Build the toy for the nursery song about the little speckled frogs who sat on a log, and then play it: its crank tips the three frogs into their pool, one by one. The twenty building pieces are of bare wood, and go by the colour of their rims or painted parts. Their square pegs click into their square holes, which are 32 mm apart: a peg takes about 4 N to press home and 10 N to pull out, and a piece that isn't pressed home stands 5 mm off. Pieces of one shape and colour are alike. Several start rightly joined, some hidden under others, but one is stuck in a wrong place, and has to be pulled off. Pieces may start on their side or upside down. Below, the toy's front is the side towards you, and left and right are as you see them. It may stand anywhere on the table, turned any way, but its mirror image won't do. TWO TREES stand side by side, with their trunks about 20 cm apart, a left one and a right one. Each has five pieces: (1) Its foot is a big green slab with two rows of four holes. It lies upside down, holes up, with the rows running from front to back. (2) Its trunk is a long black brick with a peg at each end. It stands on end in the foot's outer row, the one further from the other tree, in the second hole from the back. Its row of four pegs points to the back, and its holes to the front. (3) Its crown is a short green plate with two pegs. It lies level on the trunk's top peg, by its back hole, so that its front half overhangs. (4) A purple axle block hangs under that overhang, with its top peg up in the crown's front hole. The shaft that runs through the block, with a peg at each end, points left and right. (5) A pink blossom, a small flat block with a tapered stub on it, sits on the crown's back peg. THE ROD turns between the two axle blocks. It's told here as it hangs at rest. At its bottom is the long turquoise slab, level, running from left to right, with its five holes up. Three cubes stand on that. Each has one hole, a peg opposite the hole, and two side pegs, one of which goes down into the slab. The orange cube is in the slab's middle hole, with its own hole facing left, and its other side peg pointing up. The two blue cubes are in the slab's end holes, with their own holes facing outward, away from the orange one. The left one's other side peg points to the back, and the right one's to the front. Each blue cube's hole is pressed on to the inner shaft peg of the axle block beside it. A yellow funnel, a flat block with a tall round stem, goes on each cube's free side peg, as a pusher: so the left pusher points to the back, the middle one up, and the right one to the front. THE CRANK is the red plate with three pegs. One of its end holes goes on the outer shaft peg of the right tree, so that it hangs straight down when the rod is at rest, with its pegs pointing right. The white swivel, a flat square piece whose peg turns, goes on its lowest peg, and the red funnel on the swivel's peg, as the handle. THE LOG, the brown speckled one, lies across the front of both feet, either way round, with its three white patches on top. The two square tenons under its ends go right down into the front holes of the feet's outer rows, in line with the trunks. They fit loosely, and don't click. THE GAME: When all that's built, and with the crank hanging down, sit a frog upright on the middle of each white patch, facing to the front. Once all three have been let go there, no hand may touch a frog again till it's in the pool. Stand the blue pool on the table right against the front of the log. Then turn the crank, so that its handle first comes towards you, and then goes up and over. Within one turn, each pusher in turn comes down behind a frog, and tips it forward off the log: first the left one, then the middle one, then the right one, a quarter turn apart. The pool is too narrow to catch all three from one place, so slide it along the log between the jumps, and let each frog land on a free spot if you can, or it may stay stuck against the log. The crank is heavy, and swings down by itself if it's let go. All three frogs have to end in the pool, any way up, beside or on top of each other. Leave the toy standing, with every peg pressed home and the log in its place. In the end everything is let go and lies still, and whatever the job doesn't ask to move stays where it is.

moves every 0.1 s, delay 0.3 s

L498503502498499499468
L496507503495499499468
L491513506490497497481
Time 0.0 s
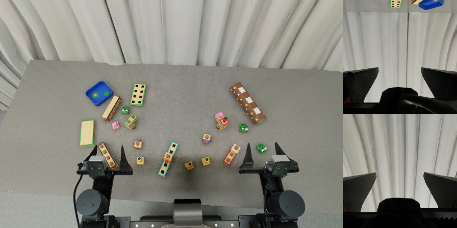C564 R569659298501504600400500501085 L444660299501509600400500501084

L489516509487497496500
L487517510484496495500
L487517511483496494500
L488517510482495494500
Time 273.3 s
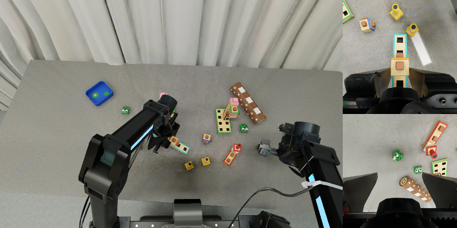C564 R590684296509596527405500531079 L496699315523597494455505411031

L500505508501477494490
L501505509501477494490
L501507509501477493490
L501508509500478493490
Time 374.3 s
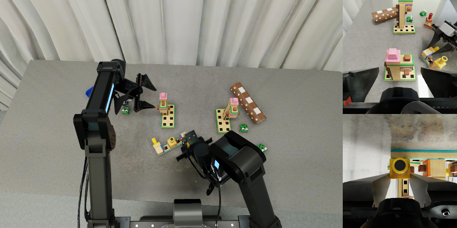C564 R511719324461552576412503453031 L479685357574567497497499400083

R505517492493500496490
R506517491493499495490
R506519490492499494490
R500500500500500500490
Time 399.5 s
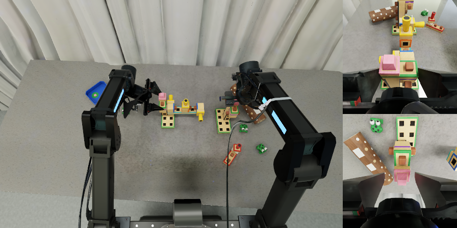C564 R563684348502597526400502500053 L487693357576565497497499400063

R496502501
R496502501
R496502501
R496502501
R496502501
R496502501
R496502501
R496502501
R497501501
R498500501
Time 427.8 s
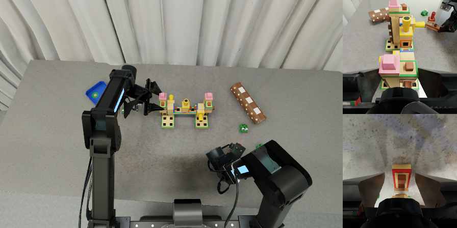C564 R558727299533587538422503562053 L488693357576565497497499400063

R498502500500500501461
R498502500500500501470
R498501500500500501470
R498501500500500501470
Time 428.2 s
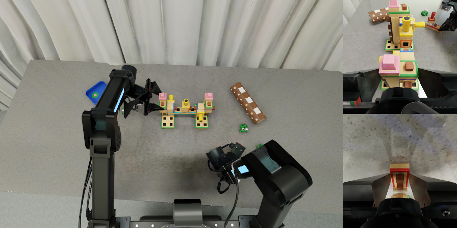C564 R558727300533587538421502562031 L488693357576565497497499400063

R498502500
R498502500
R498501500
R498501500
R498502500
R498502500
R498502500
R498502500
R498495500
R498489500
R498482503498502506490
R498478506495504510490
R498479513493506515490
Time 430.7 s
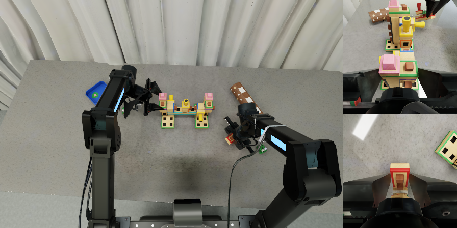C564 R558709320485598511448483583031 L488693357576565497497499400063

R494492517491508520490
R493492517491508520490
R493491517491508520490
R493490518491509521490
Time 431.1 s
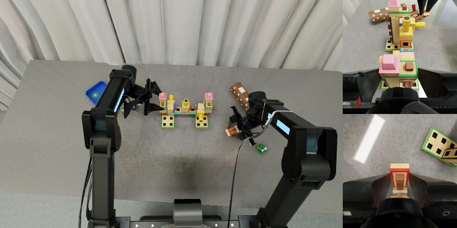C564 R558707328465593504461482590031 L488693357576565497497499400063

R493490518490509521490
R492490519490509521490
R491489519490509521490
R489488521491509521490
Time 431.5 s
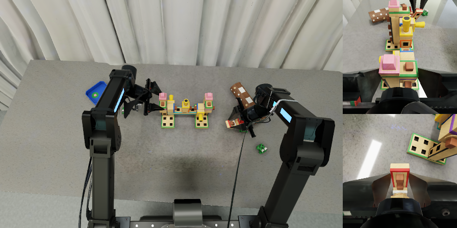C564 R558704336445584500475484596031 L488693357576565497497499400063

R488488522490509521490
R485489519491508520490
R484490515492507518490
R485491512493506515490
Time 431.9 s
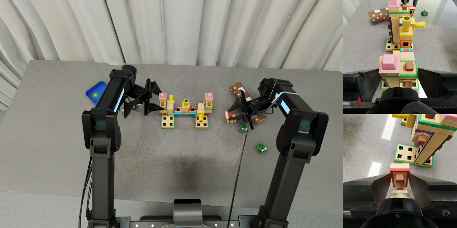C564 R556701345428570499489490599031 L488693357576565497497499400063

R484493508495504511490
R484495503496503508490
R484496502497502506490
R486497502498502505490
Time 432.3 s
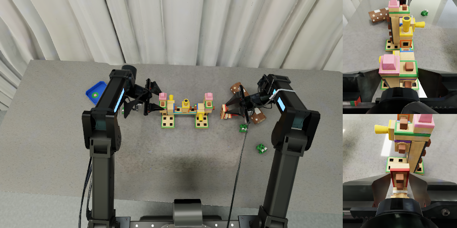C564 R553699351418557500497497600031 L488693357576565497497499400063

R488495503499502505490
R488495502499501505490
R488494502500501505490
R490495502500501504490
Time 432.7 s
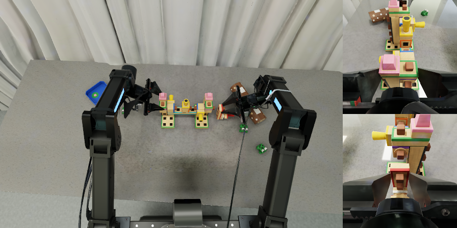C564 R549699351416555499499500600031 L488693357576565497497499400063

R493494502500501504490
R495494502500501504490
R495495501500501504490
R495495501500501504490
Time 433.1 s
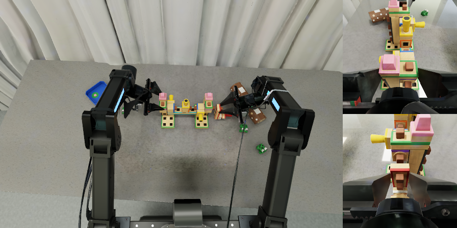C564 R547699351416554500500500600031 L488693357576565497497499400063

R495495501500501504490
R495494501500500504490
R495494501499500504490
R495494501499500504490
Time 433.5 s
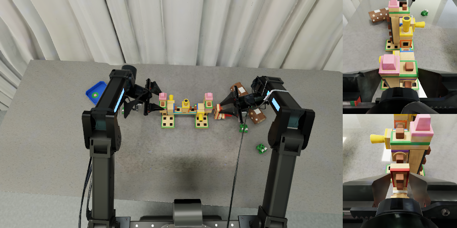C564 R547699351416554500500500600031 L488693357576565497497499400063

R495497500499501504490
R495498500499501504490
R495497500499500504490
R495496501500500503490
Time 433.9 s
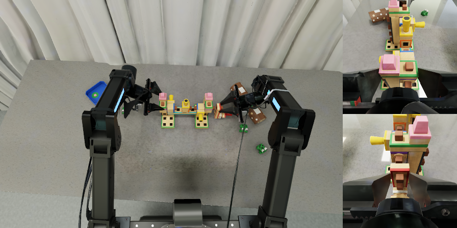C564 R547698352416554500500500600031 L488693357576565497497499400063

R495497500499500503490
R495498500499500504490
R495497500499500504490
R495497500499501504490
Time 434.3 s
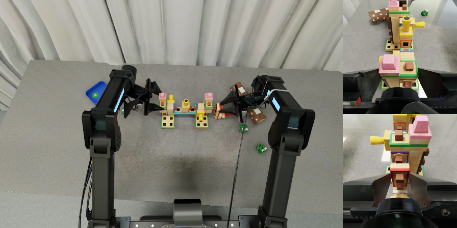C564 R547698352416554500500500600031 L488693357576565497497499400063

R495498500499501503490
R495498500500500503490
R495496501500500503490
R495495501500500503490
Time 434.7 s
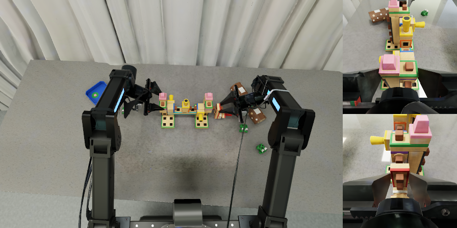C564 R547699351416554500500500600031 L488693357576565497497499400063

R495495501500500503490
R495496500500500503490
R496496500500500503490
R496496501500500503490
R496496501500500503490
R496496501499500503490
R496496500499501504490
R495497499499501504490
R495498500499500503490
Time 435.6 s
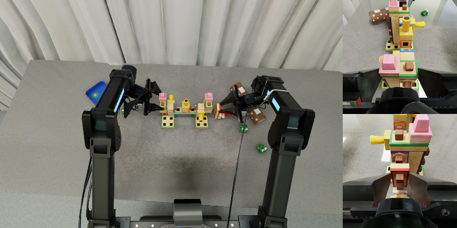C564 R547698352416554500500500600031 L488693357576565497497499400063

R496495502500500503490
R496495501500500503490
R495497499499500504490
R495498499499500503490
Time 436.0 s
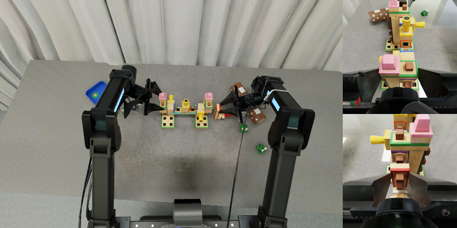C564 R547699352416554500500500600031 L488693357576565497497499400063

R495498499499501503490
R495498500499501503490
R496496501500500503490
R496495501500500503490
R495495500499500503490
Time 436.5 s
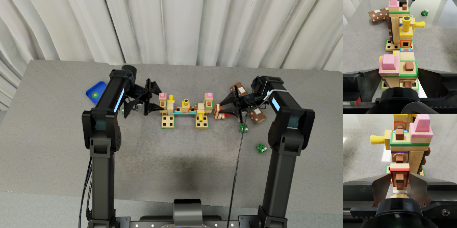C564 R547699351416554500500500600031 L488693357576565497497499400063

R495496500499500504490
R496496500499500504490
R495497500499500503490
R495498500499500503490
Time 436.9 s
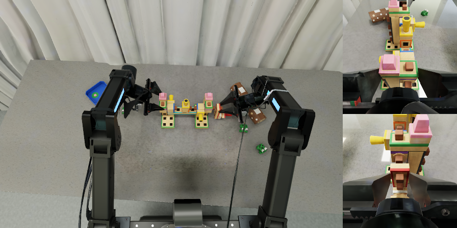C564 R547699352416554500500500600031 L488693357576565497497499400063

R495498500499500503490
R495498500499500503490
R496499499499500504490
R496499499499500503490
R495498500499501503490
R496498500499501503490
R496497500499500503490
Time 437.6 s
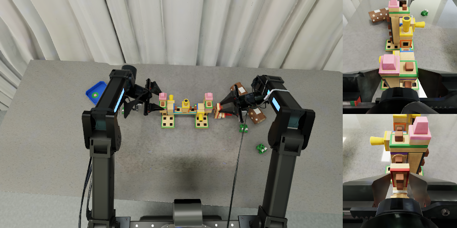C564 R547698352416554500500499600031 L488693357576565497497499400063

R496496501500500503490
R496497500500500503490
R496498500499500503490
R496497500499500503490
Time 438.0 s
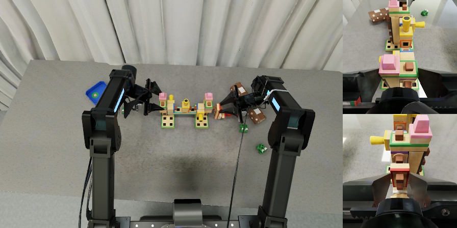C564 R547698352416554500500500600031 L488693357576565497497499400063

R495497500499500503490
R496498499499500503490
R496498500499500503490
R495498500499500503490
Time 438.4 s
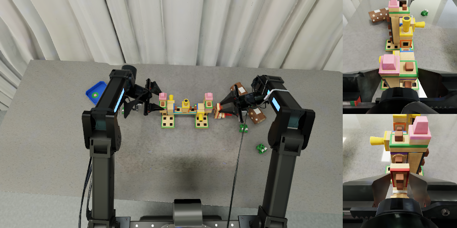C564 R547698352416554500500500600031 L488693357576565497497499400063

R496499500499501503490
R496499499499501503490
R496498500499500503490
R496496501500500503490
R496496501500500503490
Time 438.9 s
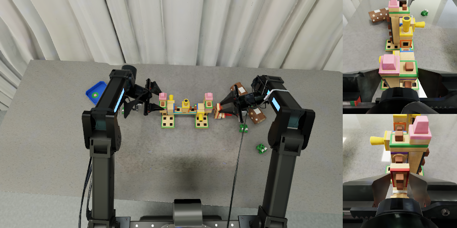C564 R547698351416554500500500600031 L488693357576565497497499400063

R495498500499500504490
R495498500499500503490
R496498500499500503490
R496498499499501503490
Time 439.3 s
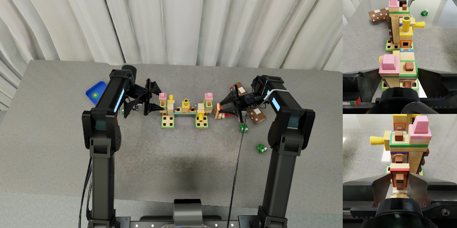C564 R547698352416554500500500600031 L488693357576565497497499400063

R495498499499500503490
R496497500500500503490
R496496501500500503490
R496497500499500503490
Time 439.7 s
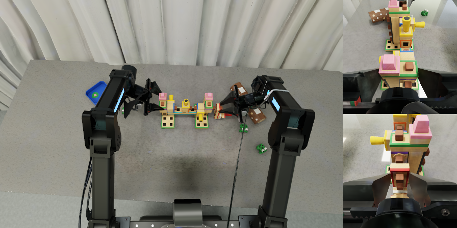C564 R547699351416554500500500600031 L488693357576565497497499400063

R496497500499500503490
R496497500499500503490
R496498500499500503490
R496498500499501503490
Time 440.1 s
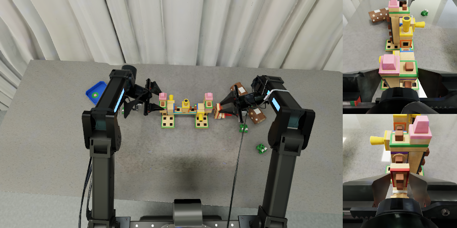C564 R547698352416554500500500600031 L488693357576565497497499400063

R496499499499501503490
R496498500499500503490
R496496501500500503490
R496496501500500503490
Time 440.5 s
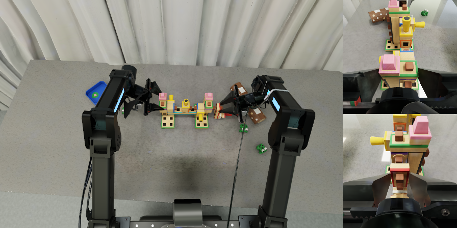C564 R547698351416554500500500600031 L488693357576565497497499400063

R496498500499500503490
R496498500499500503490
R495498500499500503490
R495499499499500503490
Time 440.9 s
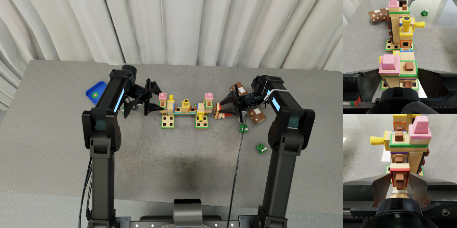C564 R547698352416554500500500600031 L488693357576565497497499400063

R496499499499500504490
R495498499499500505490
R494496499499500506490
R494495500499500506490
R493495500499499507490
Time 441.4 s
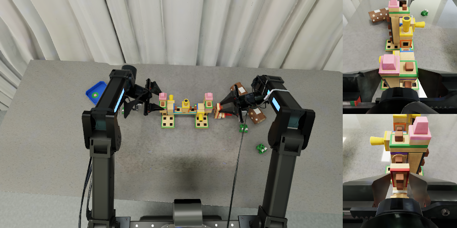C564 R547698352415553500500499600031 L488693357576565497497499400063

R494496500498499506490
R495497499498500505490
R495497499499501504490
R495497500499501504490
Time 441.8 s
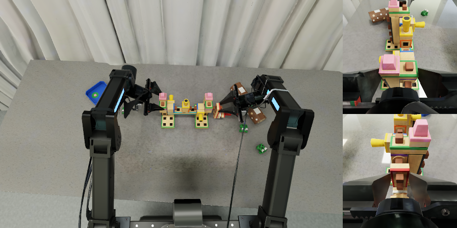C564 R546698352414551499499500600031 L488693357576565497497499400063

R496495501500501504490
R496494502500501504490
R496494502500500504490
R496494502500501504490
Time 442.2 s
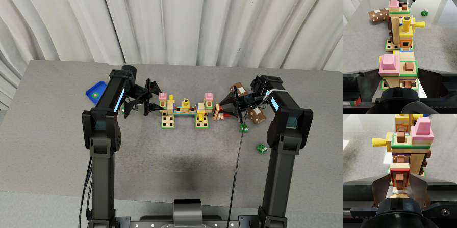C564 R546698351414551498498501600031 L488693357576565497497499400063

R496496500499501504490
R496497500499501504490
R496496501500501503490
R496496501500501503490
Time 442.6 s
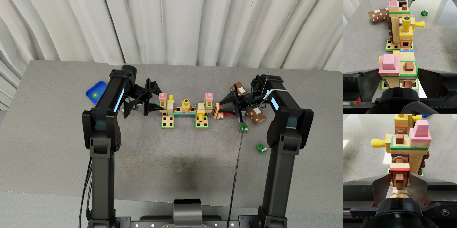C564 R546698351414551499498500600031 L488693357576565497497499400063

R496495501500500504490
R496495501499500504490
R496496501499501504490
R496498500498501504490
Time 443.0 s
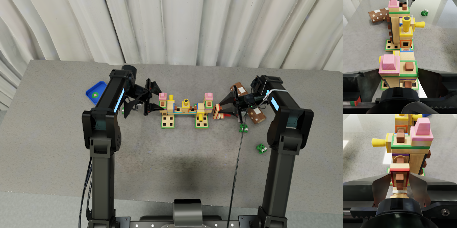C564 R546698351414551499499500600031 L488693357576565497497499400063

R496498500499501504490
R496497500499501503490
R496497500499501503490
R496496501499501503490
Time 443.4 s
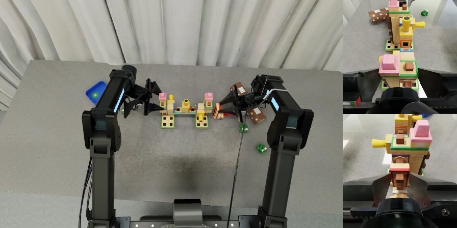C564 R546697351414551499498500600031 L488693357576565497497499400063

R496496501500500503490
R496496501500500503490
R496496501500500503490
R496496500499500504490
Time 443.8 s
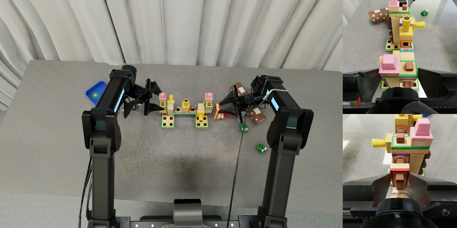C564 R546698351414550499499500600031 L488693357576565497497499400063

R496497500499501504490
R496497500499501504490
R496498500499501503490
R496496501499501503490
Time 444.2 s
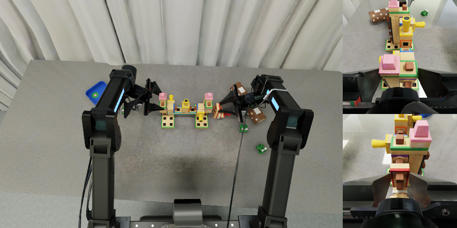C564 R546697351414550499498500600031 L488693357576565497497499400063

R496496501499500503490
R496496501500500503490
R496497500499500503490
R496498500499501503490
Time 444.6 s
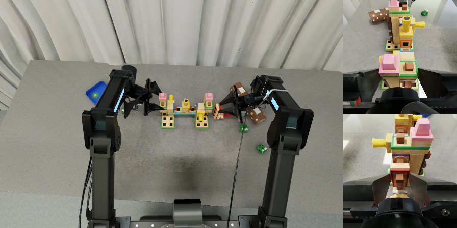C564 R546698351414550499499500600031 L488693357576565497497499400063

R496498500499501503490
R496498500499500503490
R496496501500500503490
R496496500499500503490
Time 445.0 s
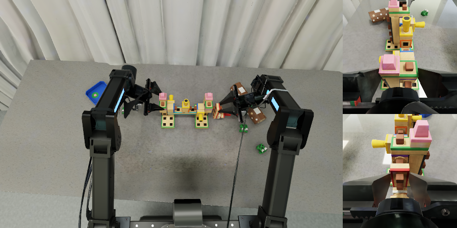C564 R546698351414550499499500600031 L488693357576565497497499400063

R496498500499500504490
R496498500499501504490
R496499499499501503490
R496498500499501503490
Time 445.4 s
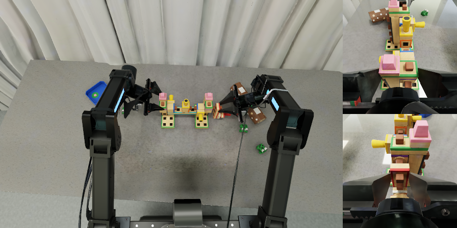C564 R546697352414550499498500600031 L488693357576565497497499400063

R496495502500501503490
R496495502500500503490
R496495501500500503490
R496496500499500503490
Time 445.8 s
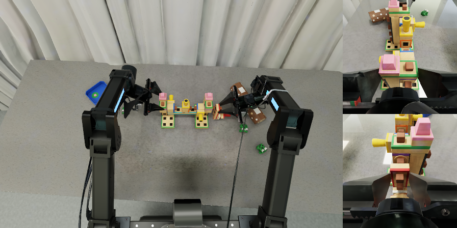C564 R546698351414550498499501600031 L488693357576565497497499400063

R496497499499500504490
R496497500499501503490
R496498500499501503490
R496497500499501503490
